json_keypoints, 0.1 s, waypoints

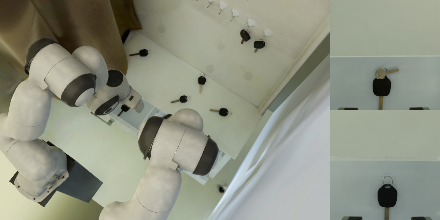R 386 -183 115, 6 1 -100, 1 -100 -1, 41. L 387 155 133, 5 -1 -100, 1 -100 1, 42. Camera 45 -295 1781, 24 16 -96, 57 -82 0
{"right": {"points": [379.6, -184.2, 235.3, 386.2, -152.7, 115.7, 386.7, -213.8, 115.3]}, "left": {"points": [381.3, 155.6, 252.5, 387.5, 123.7, 132.9, 387.2, 185.7, 132.4]}}

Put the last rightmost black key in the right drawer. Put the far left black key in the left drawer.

{"right": {"points": [381.0, -183.1, 284.0, 386.6, -153.3, 164.0, 386.9, -214.6, 164.4]}, "left": {"points": [392.3, 142.6, 297.5, 398.3, 106.7, 177.9, 397.8, 176.9, 177.4]}}
